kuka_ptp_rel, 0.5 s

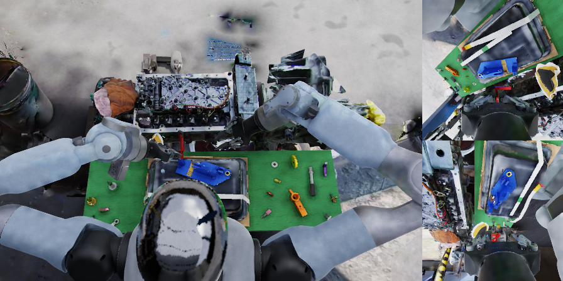R joints -108 -35 77 111 -109 10 57, 350 -45 791, -16 69 -70, -97 -23 0, 28. L joints 106 19 -85 -138 30 -41 33, 316 71 762, 23 -51 -83, 54 78 -33, 6. Camera -28 -38 1726, 38 1 -92, 6 -100 1

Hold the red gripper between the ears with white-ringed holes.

R: PTP_REL {A1 -0.38, A2 -0.28, A3 0.02, A4 0.31, A5 0.06, A6 -0.04, A7 -0.73}
R: GRIP(28.9)
L: PTP_REL {A1 -2.71, A2 13.39, A3 1.38, A4 3.23, A5 12.58, A6 -5.45, A7 -11.42}
L: GRIP(0.0)
